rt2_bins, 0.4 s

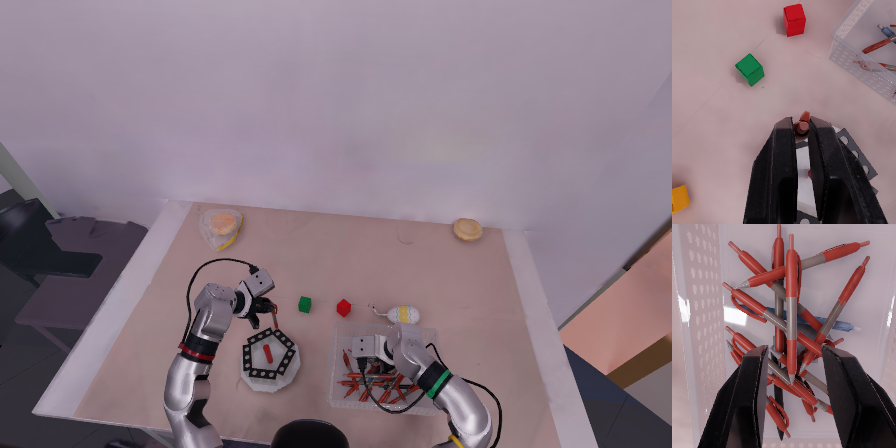R 308 -119 118, 3 26 -96, 100 2 3, 31. L 397 148 215, 40 -54 -74, -79 -61 2, 8. Camera -46 -31 991, 68 3 -73, 6 -100 1

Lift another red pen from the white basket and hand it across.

0 130 131 110 123 133 128 187 128 126 120 129 128 128 255
